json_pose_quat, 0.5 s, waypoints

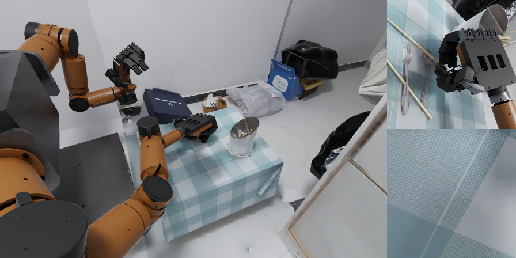R 565 -20 14, 11 -13 -99, -96 26 -14, 10, tips -95 -83 140, -82 -94 136, -54 -103 135, -37 -90 43, -19 -109 35. L 340 167 305, 29 -82 -50, 59 -26 77, 84, tips -95 67 155, -127 154 153, -103 174 151, -37 90 43, -19 109 35. Camera 223 -673 794, 30 65 -70, 91 -42 0
{"right": {"position": [0.565, -0.020, 0.014], "rotation": [0.005, -0.603, 0.793, -0.083], "gripper": 0.010, "thumb": [-0.095, -0.083, 0.140], "index": [-0.082, -0.094, 0.136], "middle": [-0.054, -0.103, 0.135], "ring": [-0.037, -0.090, 0.043], "little": [-0.019, -0.109, 0.035]}, "left": {"position": [0.340, 0.167, 0.305], "rotation": [0.498, 0.793, 0.348, -0.037], "gripper": 0.084, "thumb": [-0.095, 0.067, 0.155], "index": [-0.127, 0.154, 0.153], "middle": [-0.103, 0.174, 0.151], "ring": [-0.037, 0.090, 0.043], "little": [-0.019, 0.109, 0.035]}}

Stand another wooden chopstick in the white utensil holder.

{"right": {"position": [0.581, -0.030, 0.015], "rotation": [0.000, -0.594, 0.800, -0.085], "gripper": 0.009, "thumb": [-0.094, -0.082, 0.140], "middle": [-0.054, -0.104, 0.135], "ring": [-0.037, -0.090, 0.042]}, "left": {"position": [0.340, 0.167, 0.306], "rotation": [0.499, 0.793, 0.347, -0.036], "thumb": [-0.095, 0.068, 0.154], "index": [-0.127, 0.154, 0.152], "middle": [-0.104, 0.175, 0.151]}}
